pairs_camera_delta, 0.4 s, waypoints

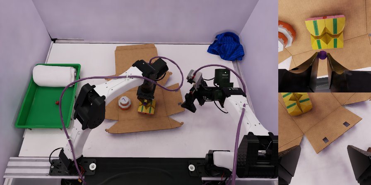R 222 22 931, -70 -5 72, 52 -72 45, 92. L 31 41 968, 6 33 94, 96 24 -14, 16. Camera 943, 0 -52 -85

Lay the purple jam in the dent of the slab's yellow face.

R: position x=+0 y=+0 z=+0 grip=+1 | L: position x=+14 y=-7 z=+3 rotation rx=+1.5 ry=+0.2 rz=-0.6 grip=-16
